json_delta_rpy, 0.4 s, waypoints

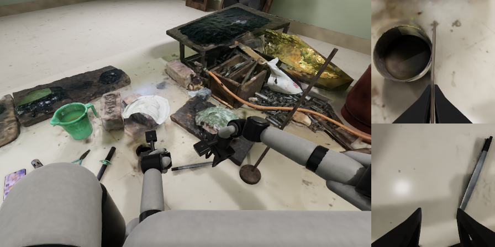R 447 -34 137, -18 29 -94, 87 50 -1, 40. L 512 200 64, 63 16 -76, 23 -97 -2, 4. Base. Camera 62 61 741, 69 1 -72, 1 -100 0

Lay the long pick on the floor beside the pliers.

{"right": {"position": {"x": -0.2, "y": 0.0, "z": -0.3}, "grip": 0.46}, "left": {"position": {"x": 1.7, "y": 1.0, "z": 18.9}, "rotation": {"roll": 0.0, "pitch": -0.7, "yaw": 0.1}, "grip": 0.00}, "base": {"forward": 0.0, "left": 0.1, "turn_left": 0.0}}
